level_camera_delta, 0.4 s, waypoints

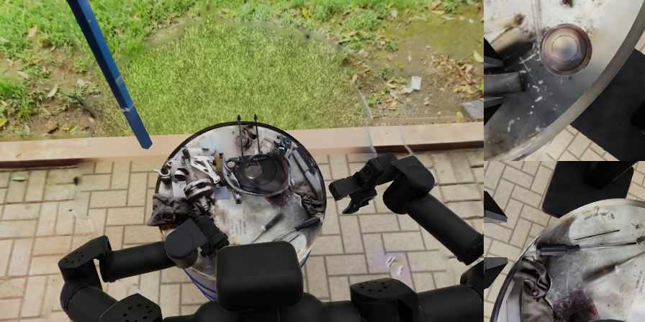R 294 1096 412, -28 95 -12, -40 0 92, 38. L -104 1223 299, 1 100 0, -78 1 -62, 33. Camera 1245, -2 89 46, 100 2 0

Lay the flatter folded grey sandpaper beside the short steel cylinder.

R500500500500500500501 L500509497500500501495
